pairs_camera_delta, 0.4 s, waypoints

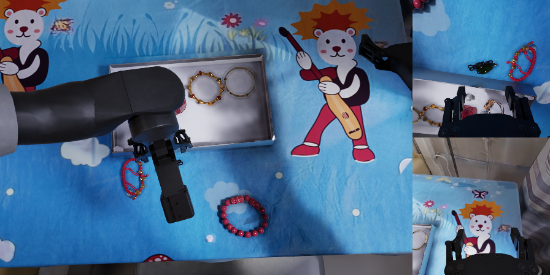R 287 -156 769, -10 -62 77, 99 -15 1, 72. L -75 26 873, -1 25 97, -96 26 -7, 60. Camera 906, 0 -29 -96

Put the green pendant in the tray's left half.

L: position x=+7 y=+14 z=+1 rotation rx=+0.4 ry=+0.1 rz=+1.5 grip=+1
